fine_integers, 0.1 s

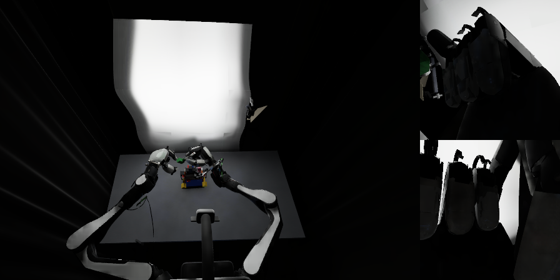R 514 79 332, -22 81 55, -97 -20 -10, 10, tips 31 92 72, 33 56 77, 25 75 10, 40 75 -2, 55 74 -17. L 499 147 292, 20 -92 -35, 98 17 10, 39, tips 34 -105 71, 34 -40 73, 16 -73 11, 30 -72 -4, 44 -72 -18. Camera -43 -9 1192, 62 -3 -79, -2 -100 3
51351,7948,33162,-9242,6255,15633,958,3136,9151,7238,3275,5580,7723,2488,7491,991,4004,7465,-175,5514,7421,-1732,49911,14702,29178,13551,14974,-8201,3892,3373,-10537,7105,3448,-4003,7348,1623,-7284,1094,3034,-7241,-368,4382,-7183,-1781

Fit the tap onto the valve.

51348,7957,33152,-9248,6257,15625,0,3137,9161,7240,3276,5568,7728,2492,7492,998,4004,7465,-175,5513,7420,-1735,50262,14197,31469,13155,14887,-8648,3582,3373,-10537,7105,3443,-3919,7373,1627,-7284,1097,3043,-7241,-359,4382,-7183,-1781
